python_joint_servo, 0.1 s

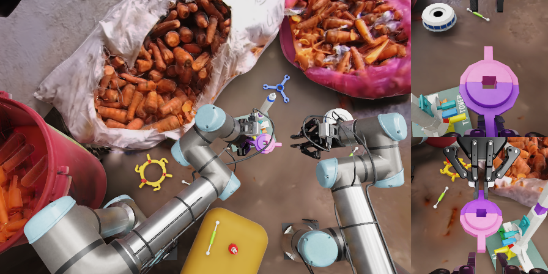R joints -82 -69 -122 -70 127 -255, 359 -219 294, 5 62 -79, 100 -8 0, 26. L joints 41 -94 117 -135 -111 -139, 368 -72 248, -4 -50 -86, -100 7 0, 13. Camera 139 92 1265, 24 0 -97, 0 -100 0
right.servo_j([-1.436, -1.207, -2.126, -1.219, 2.221, -4.448])
right.gripper.move(0.026)
left.servo_j([0.713, -1.648, 2.038, -2.357, -1.934, -2.432])
left.gripper.move(0.013)

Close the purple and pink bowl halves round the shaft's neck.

left.servo_j([0.698, -1.631, 1.986, -2.321, -1.929, -2.438])
left.gripper.move(0.000)
